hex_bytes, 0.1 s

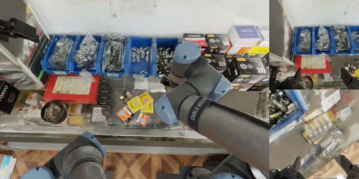R 190 649 331, 11 99 5, 79 -6 -62, 88. L -321 302 329, 4 87 48, 100 -1 -7, 88. Camera 734, -1 88 48, 100 1 0

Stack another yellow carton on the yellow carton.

7397717D081282188F000800800800800800800000
